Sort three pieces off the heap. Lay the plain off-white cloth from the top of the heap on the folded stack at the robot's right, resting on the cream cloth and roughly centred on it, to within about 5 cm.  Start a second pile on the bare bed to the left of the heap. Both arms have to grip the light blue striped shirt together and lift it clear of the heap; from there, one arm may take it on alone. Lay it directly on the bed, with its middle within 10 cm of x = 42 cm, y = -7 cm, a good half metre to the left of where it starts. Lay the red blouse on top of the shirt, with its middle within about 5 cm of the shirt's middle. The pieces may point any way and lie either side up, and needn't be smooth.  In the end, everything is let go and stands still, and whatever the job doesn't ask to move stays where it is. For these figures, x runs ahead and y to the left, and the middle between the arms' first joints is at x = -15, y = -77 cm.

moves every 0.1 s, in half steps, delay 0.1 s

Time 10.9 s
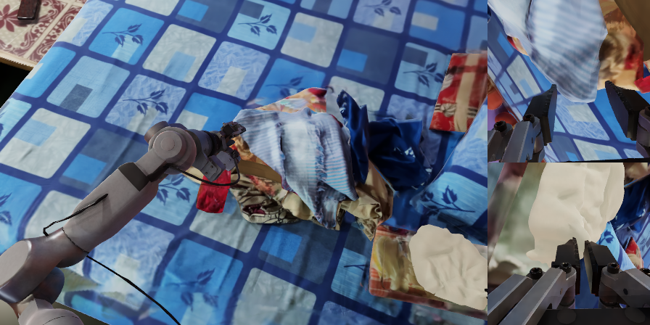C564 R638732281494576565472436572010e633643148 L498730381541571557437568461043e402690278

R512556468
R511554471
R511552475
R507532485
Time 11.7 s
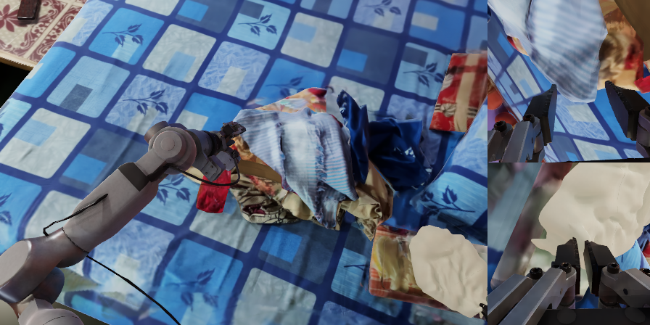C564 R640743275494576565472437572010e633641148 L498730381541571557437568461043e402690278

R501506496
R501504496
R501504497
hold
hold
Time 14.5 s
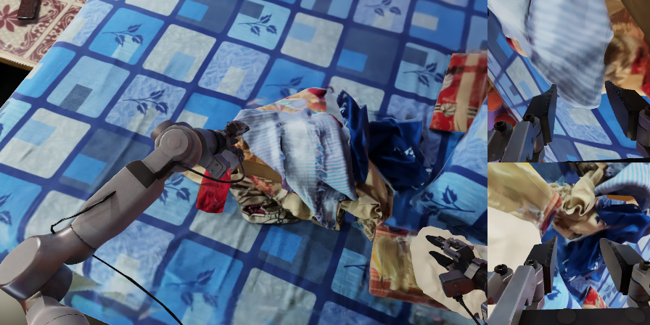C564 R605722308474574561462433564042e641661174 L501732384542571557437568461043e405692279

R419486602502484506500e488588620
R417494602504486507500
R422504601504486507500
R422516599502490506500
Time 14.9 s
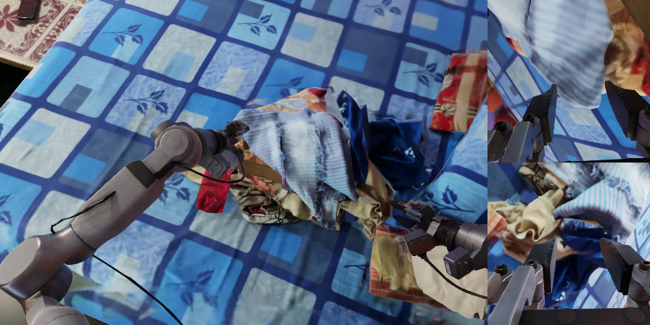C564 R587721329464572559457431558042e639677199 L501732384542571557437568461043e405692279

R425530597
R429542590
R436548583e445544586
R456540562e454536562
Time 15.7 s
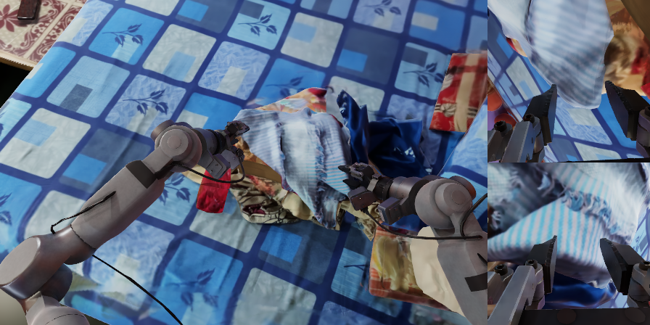C564 R565733355461571558457430557042e625689227 L501732384542571557437568461043e405692279

R501496502
R501496502
hold
hold
hold
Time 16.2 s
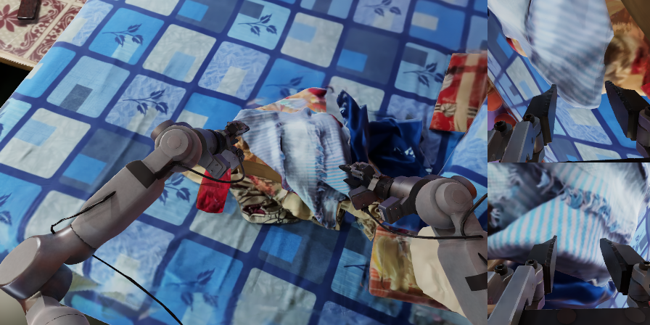C564 R565733355461571558457430557042e624689228 L501732384542571557437568461043e405692280

hold
R492512507 L506512513
R484526516 L514526523
R479536518 L520536527
R481540517 L520536527500500500500
R484534516 L517530524
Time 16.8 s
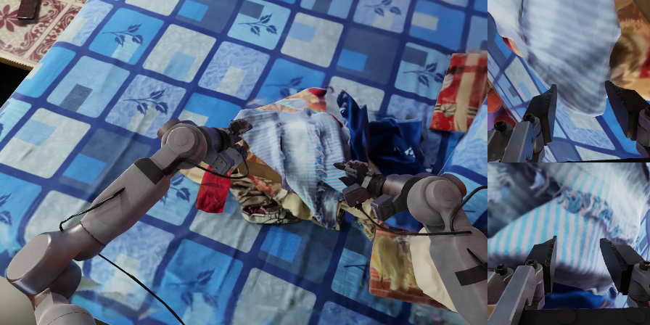C564 R562737359461571559457429556042e622690230 L503737388541571558437568462043e409694281

R487530513 L515526518
R489526512 L514522516
R489526512 L513520514
R492518507499500503460 L509512508500500500460
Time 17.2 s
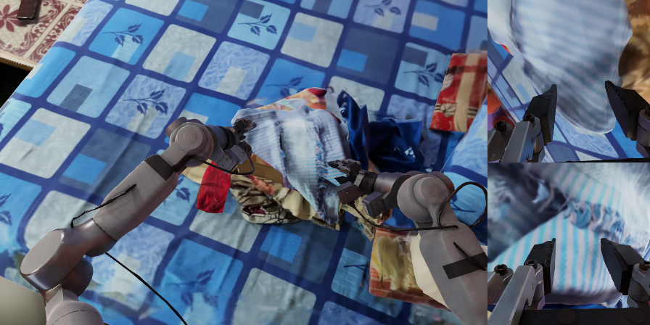C564 R560742362461571559457430556042e619692233 L506742392541570558437568462043e413696283

R497510499498500501460 L505504502500500500460
R501510496497500499469 L503506497498500501468
R502514493497500499488 L500512494498500501485
R504516492497500499489 L500512494498500501489
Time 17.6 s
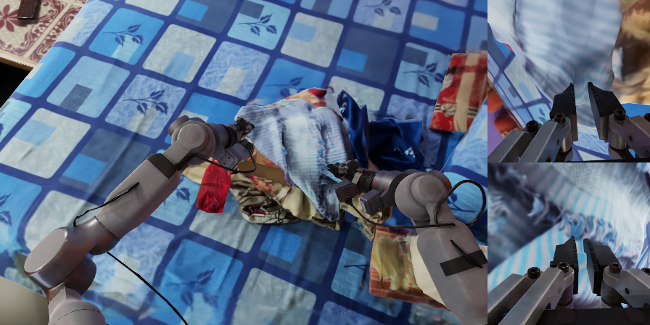C564 R559741364460570559458429556012e618692234 L507741394542570559438569463012e414696284

R502516493497500499489 L500512494498500501489
R502514493497500499489 L500512494496502501489
R497504497 L507500489
R490492501 L513490487
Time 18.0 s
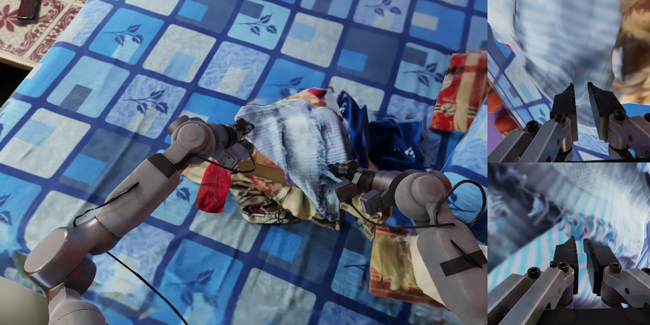C564 R559741364460570559458429556012e618692234 L507741394542570558437568463012e415696284

R486476503 L516472486
R485460505 L523456488
R485438505 L520434491
R489424504 L513424494503500497492
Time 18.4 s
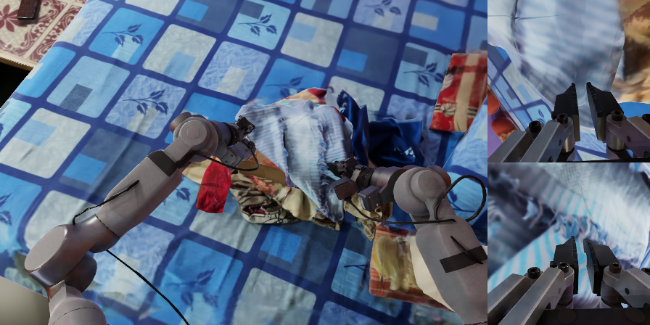C564 R558738363461572558457431558012e618690236 L508737392540572556436566461010e415694285

R487406498 L504404499503500497492
R488394496 L501392497503500497492
R486388496e500476517 L497382499
R486388496e498476518 L498384494
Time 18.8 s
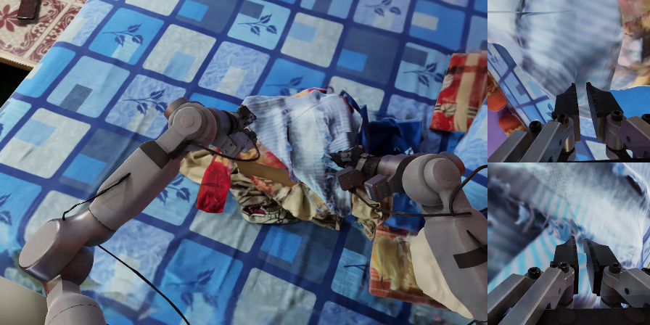C564 R557721362461572557457431558012e619685238 L508721390541572556436567461009e414690288

R486410496 L499408496
R489428499 L502428499
R491462499 L502462499
R492480501 L503478501
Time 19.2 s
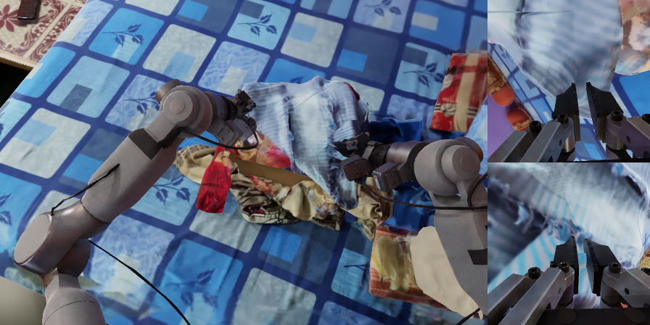C564 R556706361461572558458430558011e619682240 L507706389541571557437567462009e414686290

R491492499 L502490499
R492492501 L502492499
R494494500 L501492502
R494496500 L501494502
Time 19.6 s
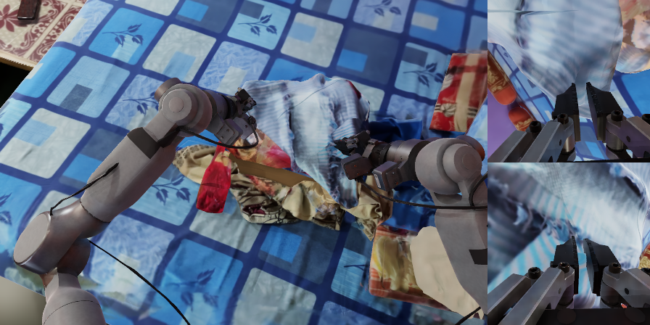C564 R555705362461571558458430557011e619681241 L507705389541571557437567462009e414685290

R496498499 L501496502
hold
hold
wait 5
R483492506503500501490 L483482500
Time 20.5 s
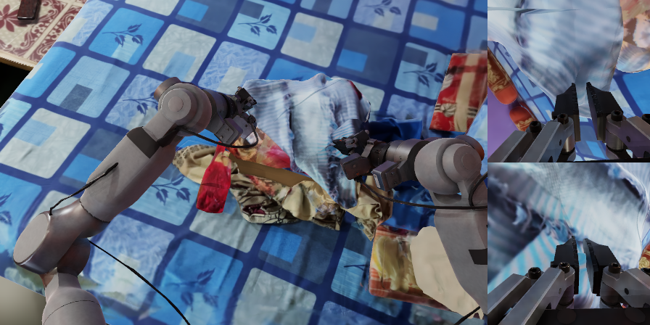C564 R555705361461571558457430557011e619681241 L507704389541571558437568462009e414685290

R465484510505500502490 L466462501502496499492
R439480512508498506490 L440442504506492500492
R425480515511498507490 L430434499506492498492
R412492515511498509490 L419438498506490498492e442460473
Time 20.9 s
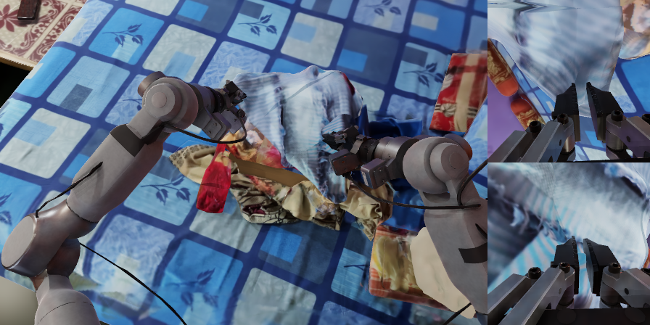C564 R546701364458567562460426553011e616682243 L499696389540569560439569461009e409682288

R407502513511498509490 L417444499508488497492e440460468
R400514511509498508490 L412456496508488499492
R396518512511500507490 L413466494506488498492
R392522512511498509490 L409470493506488498492
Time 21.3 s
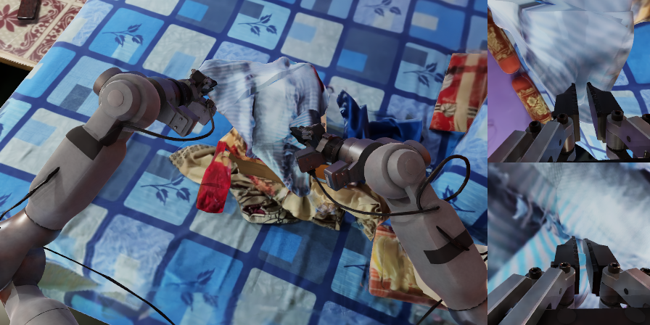C564 R526700368454558567465419546011e609687248 L481685389536565567444573460010e397675281

R389524510511498509490 L409470493508488497492
R388520513511498509490 L409470493508486497491
R384520514511498509490 L408472491506486498491
R385518516511500509490 L408474491506488498491
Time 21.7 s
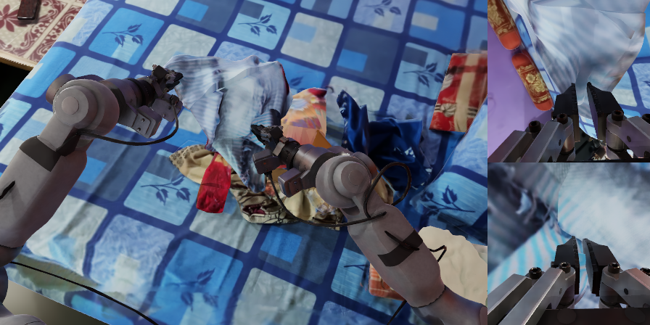C564 R503702371450547572470412537010e598694252 L463677388532560573450576459010e386669270

R382516515511500507490 L405474494506488500491
R382514515511500507491 L404476493504488501491
R383514517511500507491e434496531 L406476492504488499491
R412516513506500506491e454486526 L427484496504490501491
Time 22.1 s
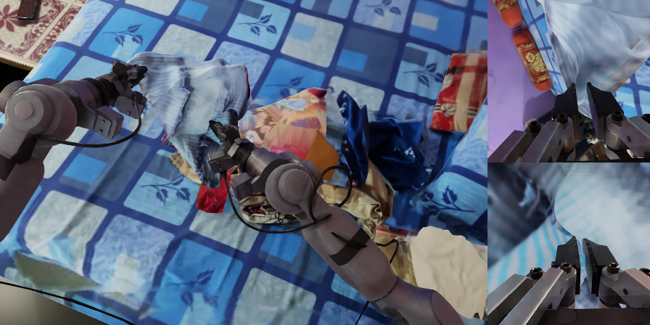C564 R478702374446536576477407528010e584697257 L445670387527556578456580459010e378658257

R440514510504500501491 L442492499503492501491
R478510510504500499533 L472502497
R498508505501500497533 L485506499
R511508507499502498526 L497510499
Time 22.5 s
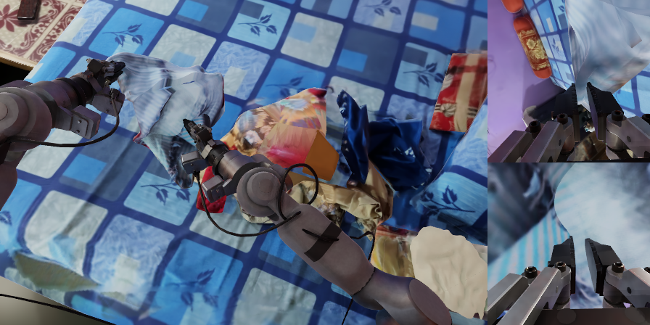C564 R466703375444532576479405525023e578695261 L435667387524553581458581459010e374649250

R508506506499502498510 L504510494
R508506506 L501508497
R509506508 L499508498
R508506506 L497504499
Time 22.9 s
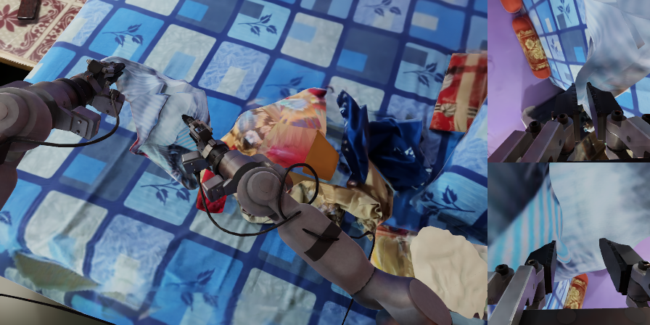C564 R466703375445533577479405525041e578695261 L436668386524554581458581459010e374649250

R505504502
R518496483 L496512493500490500492
R533488466 L493524486500482500492
R552476442e576492474 L499532477499480503492
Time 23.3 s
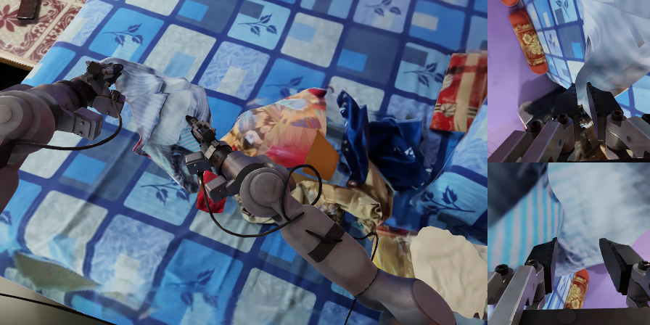C564 R469703374446534577478406526041e582695260 L434669386520554582461581457010e374648249

R563468424e593490464 L498534475499478503492
R578468418500504500500 L500534475498478501492
R579470416497508503500 L500536475498478501492
R584476418494512506500 L495534479500478500492
